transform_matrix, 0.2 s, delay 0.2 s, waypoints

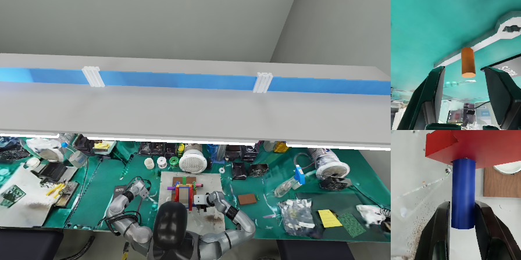R 214 -93 92, -5 52 -85, 99 10 0, 19. L 315 338 41, 27 45 -85, -83 56 3, 39. Camera -48 -66 1090, 64 3 -76, 7 -100 2
right matrix: -0.087 0.995 -0.053 0.214 0.849 0.102 0.518 -0.093 0.521 0.000 -0.854 0.092; gripper: 0.019
left matrix: -0.494 -0.826 0.272 0.315 -0.695 0.563 0.447 0.338 -0.523 0.032 -0.852 0.041; gripper: 0.039

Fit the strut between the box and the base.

right matrix: -0.095 0.995 -0.043 0.213 0.851 0.104 0.515 -0.094 0.517 0.012 -0.856 0.092; gripper: 0.016
left matrix: -0.492 -0.830 0.263 0.314 -0.694 0.557 0.457 0.345 -0.525 0.042 -0.850 0.034
